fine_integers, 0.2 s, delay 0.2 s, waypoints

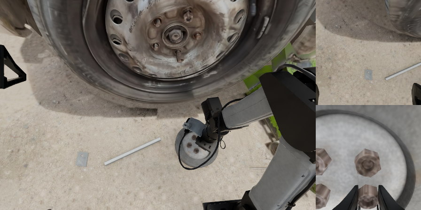R 254 -218 35, 6 3 -100, 80 -60 3, 21. L 275 289 454, 48 -2 -88, -2 -100 1, 98. Camera 55 7 699, 50 -7 -86, -8 -100 4
25417,-21836,3482,-28075,-14023,-1135,2094,27528,28873,45445,30278,-306,7679,9818

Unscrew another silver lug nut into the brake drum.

24822,-21794,2791,-27909,-13665,-709,3394,27524,28870,45456,30276,-313,7685,9820
